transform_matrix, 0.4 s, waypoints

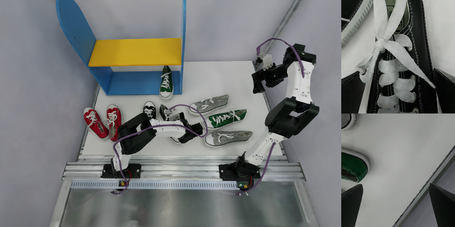R 398 -433 189, 39 23 -89, 50 -86 0, 85. L 256 46 33, 77 40 -50, 45 -89 -1, 86. Camera -110 24 859, 47 3 -88, 0 -100 -3
right matrix: 0.769 0.504 0.393 0.398 0.448 -0.863 0.232 -0.433 0.457 -0.003 -0.889 0.189; gripper: 0.085
left matrix: 0.449 0.455 0.769 0.256 0.224 -0.891 0.396 0.046 0.865 -0.005 -0.502 0.033; gripper: 0.086

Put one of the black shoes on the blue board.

right matrix: 0.769 0.504 0.392 0.398 0.447 -0.863 0.233 -0.433 0.456 -0.004 -0.890 0.188; gripper: 0.086
left matrix: 0.494 0.426 0.758 0.254 0.164 -0.902 0.400 0.051 0.854 -0.073 -0.515 0.064; gripper: 0.036
